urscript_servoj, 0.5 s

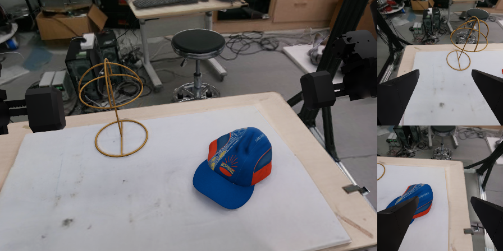R joints 7 71 74 -48 3 2, 346 -275 278, 70 2 -71, 5 -100 2, 86. L joints -1 71 74 -43 1 1, 358 299 302, 77 -2 -63, -3 -100 0, 86. Camera -20 84 578, 73 -15 -67, -20 -98 0
servoj([0.1143, 1.2446, 1.2840, -0.8320, 0.0596, 0.0362]) # right
rq_move(0) # right
servoj([-0.0091, 1.2307, 1.2909, -0.7489, 0.0148, 0.0125]) # left
rq_move(0) # left

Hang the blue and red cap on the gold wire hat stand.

servoj([0.0300, 1.2045, 1.2822, -0.7638, 0.0076, -0.0150]) # right
